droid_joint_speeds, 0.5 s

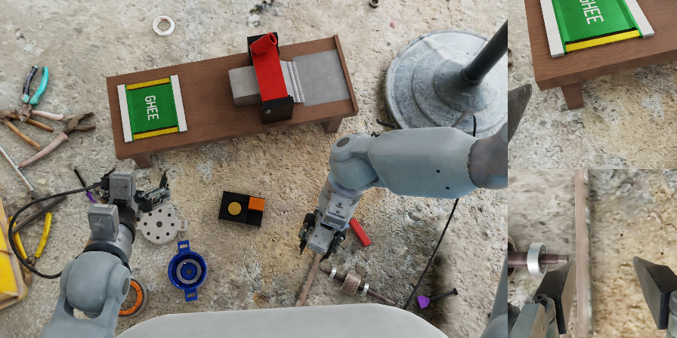R joints 4 59 -98 77 0 25 -43, 244 -129 69, -44 22 -87, 44 90 1, 44. L joints 93 -71 -26 -114 -17 28 -5, 414 221 221, 80 -9 -60, -12 -99 0, 101. Camera 104 7 1197, 29 -2 -96, -5 -100 0

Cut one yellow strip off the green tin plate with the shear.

[0.01, -0.06, -0.01, 0.00, -0.03, 0.05, 0.02, 0.55, 0.00, 0.00, 0.00, 0.00, 0.00, 0.00, 0.00, 0.00]
